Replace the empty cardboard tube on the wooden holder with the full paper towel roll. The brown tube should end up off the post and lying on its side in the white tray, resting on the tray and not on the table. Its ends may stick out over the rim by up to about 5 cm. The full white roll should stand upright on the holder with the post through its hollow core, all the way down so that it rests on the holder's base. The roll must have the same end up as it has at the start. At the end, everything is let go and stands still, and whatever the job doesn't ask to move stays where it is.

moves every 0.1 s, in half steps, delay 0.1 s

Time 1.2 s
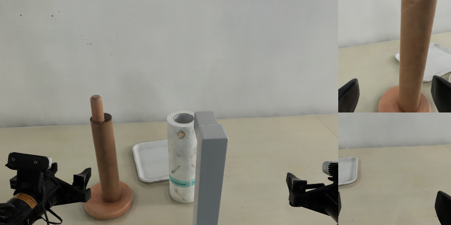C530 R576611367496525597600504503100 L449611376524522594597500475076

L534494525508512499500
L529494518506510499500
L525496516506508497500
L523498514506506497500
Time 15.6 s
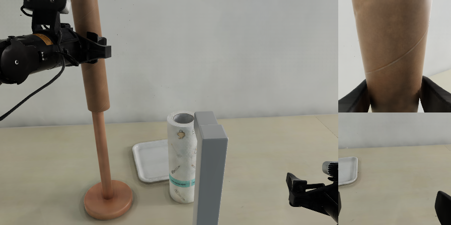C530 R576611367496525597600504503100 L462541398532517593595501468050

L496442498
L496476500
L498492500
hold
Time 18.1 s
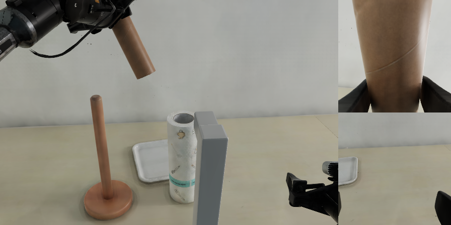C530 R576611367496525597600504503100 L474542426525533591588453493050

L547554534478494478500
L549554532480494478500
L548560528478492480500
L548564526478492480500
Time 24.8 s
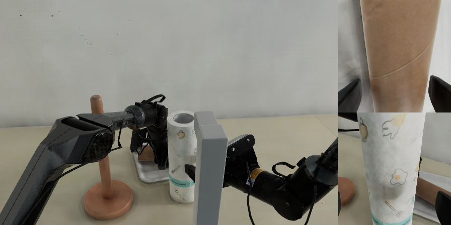C530 R521616389437521575577500564100 L499652438518591538506460592071

L502496504
L502496504
L502484502
L500470498
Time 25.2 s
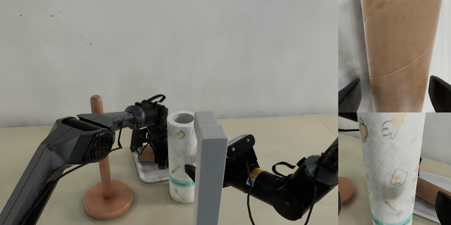C530 R521616389437521575577500564100 L499652438518591538505461592071

L497444494504504498500
L497416492508506499500
L499414494508506499500
R497500506 L502406498514510499500
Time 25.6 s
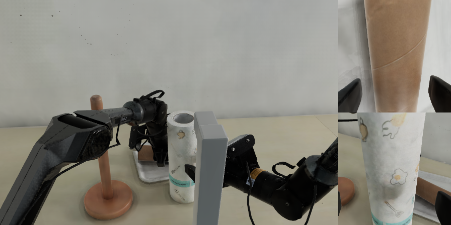C530 R521616389437521575577500564100 L499645437518590539506460591071

R493500511 L500402498518514504500
R489502513 L502400500522516504500
R482504523 L502394498524520506500
R477508530 L504392496526522506500
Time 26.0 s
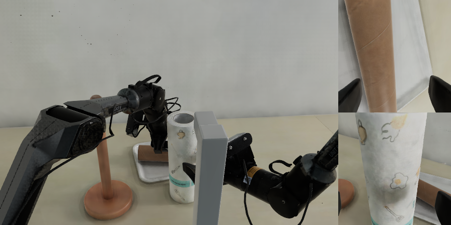C530 R519616391437520575577500564100 L498632438519587545513452587071

R473508536 L506394495528524506500
R473510538 L505394492530524507500
R473510540 L503390492530524507500
R473512538 L503390492530524507500
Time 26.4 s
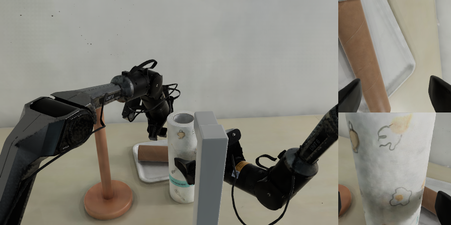C530 R513617398437519575577501564100 L497618437521582553525443578071

R477514532 L501390490532524507505
R480514526 L497390486534524507505
R484514523 L497394484531524509500
R489512517 L496394480531522509500
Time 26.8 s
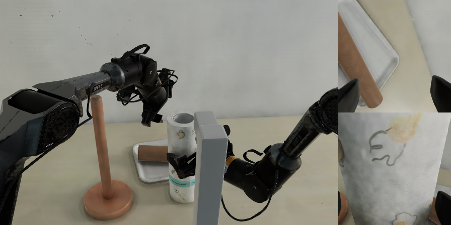C530 R509618403437519575577501564100 L496603435523576561537435566075

R493512511 L492392475533522509500
R495510508 L492398475531522509500
R500510504498500498491 L488398473533522511500
R502508502498500498491 L485398469533522511500
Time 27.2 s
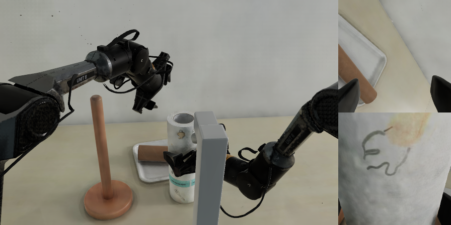C530 R508618405437519575577501564096 L494590432526568568547429553075

R502506500498500498482 L485404469533520511500
R502504500500500498482 L481406464533520511505
R502504500500500498482 L475406460535520513505
R502502500500500498482 L477414462531518513500
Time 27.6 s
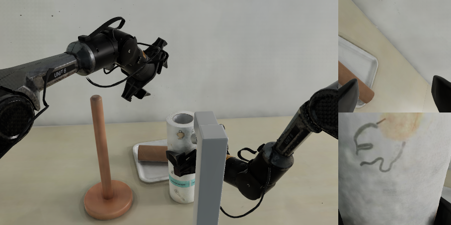C530 R508619405437520575577501564081 L490578426529560574557427537079

R502502500500500498491 L472416455533518513500
R502502500500500498491 L468418451535518515500
R502502500500500498491 L470428453533516513500
R502492500 L464430451535516515500
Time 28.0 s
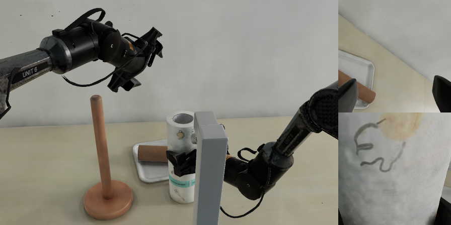C530 R508619405437520575577501564081 L486568419532552579566428520079

R502482500 L461434444535516515500
R502478500 L464442449531514515500
R500450498502500502490 L463448445533514515506
R498420498503500506490 L459454438535514515506
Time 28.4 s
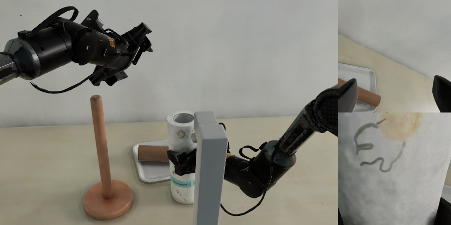C530 R509618404438523575577501563081 L480561411534543583574433504082

R498412498505500506490 L463460441531512513500
R494404497507498507490 L465466441531510513500
R494402497505498506490 L465472439531510513500
R492396497505498506490 L461478436531510515500
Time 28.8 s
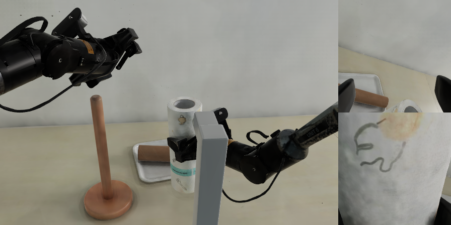C530 R509605404438521575577501564081 L474559401536535586580440491085

R494420497505498506490 L472478453525508510500
R490420495504498504490 L474484452525506510506
R486414495504498504490 L471492445527506510506
R483398492504496504490 L463498435531506515500
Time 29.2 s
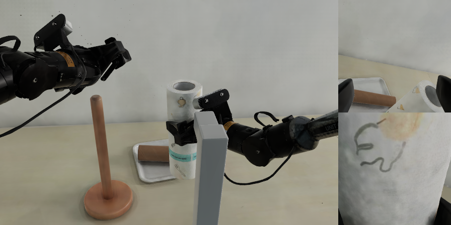C530 R508594405437520575577501564081 L469559392537529588584448482090

R487418493503496506490 L474492452525506510500
R483418490504496504490 L474496452525504510500
R479414490504494504490 L471504445529504513500
R475398488504494504490 L467514437531504513500
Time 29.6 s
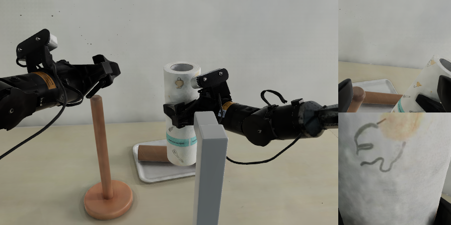C530 R505583405436521574576502565081 L464562384538522590587458474090

R483416489505496506490 L476504454525504510500
R479416486506494504490 L478506454527504512505
R475414488504494504490 L476512450529504515505
R471400485504492504490 L473522441533504517500
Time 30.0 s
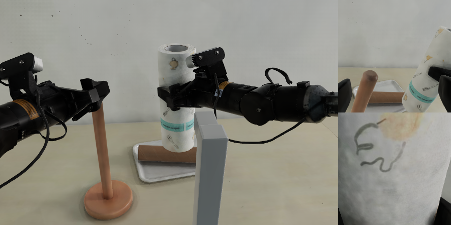C530 R502572404435520573575502566081 L460567376538515591589468468094

R479418486504494504490 L482512456525502510500
R477418486504494504490 L483512458525502510500
R471414485504492504490 L482514454529502513500
R463404485504492504490 L480526450533502515500
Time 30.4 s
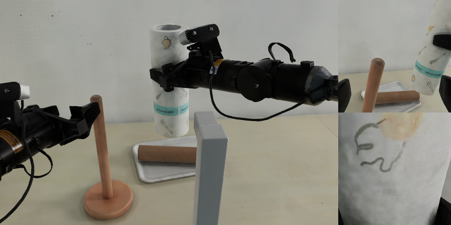C530 R498560403432520571573502569080 L456572369538507592591479464094

R471428485504492504490 L485514463525502510500
R467434485502492504490 L489510467525502510505
R459432486502490502490 L489512465527502510505
R451420486502490502490 L487518461529502513500
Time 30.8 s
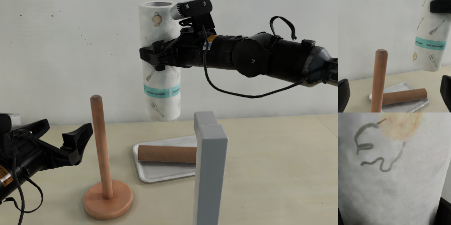C530 R493550403430519569570502571080 L454577363538499593592490462099

R463434485504492502490 L493510469523502510500
R465444483502492504490 L496502478518502506500
R465452485502492504490 L497496484516502503500
R463452487502492504490 L497494486514502501500
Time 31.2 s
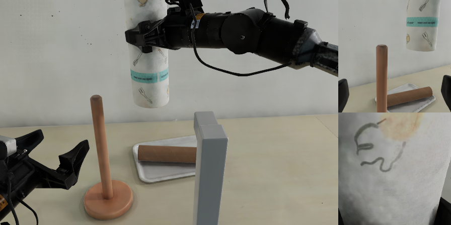C530 R486542401427519565567502574080 L453581359538494592592498462099

R467454485502492504490 L497494488514502501500
R473458486502494504490 L497494490512502501500
R479464486502494504490 L497492492510502499500
R483470487502496504490 L497490492508502497500
